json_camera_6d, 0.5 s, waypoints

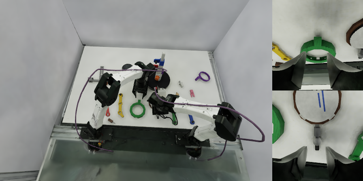R 146 137 908, -2 9 100, 100 -6 3, 39. L 23 38 958, -1 53 85, 98 16 -9, 42. Camera 930, 0 -47 -88
{"right": {"position": [0.146, 0.137, 0.908], "rotation": [-0.066, -0.994, 0.092, 0.998, -0.063, 0.031], "gripper": 0.039}, "left": {"position": [0.023, 0.038, 0.958], "rotation": [0.187, -0.833, 0.520, 0.982, 0.163, -0.093], "gripper": 0.042}}

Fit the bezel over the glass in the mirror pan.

{"right": {"position": [0.146, 0.136, 0.908], "rotation": [-0.065, -0.994, 0.091, 0.998, -0.063, 0.029], "gripper": 0.039}, "left": {"position": [0.024, 0.044, 0.960], "rotation": [0.173, -0.817, 0.550, 0.985, 0.153, -0.083], "gripper": 0.042}}
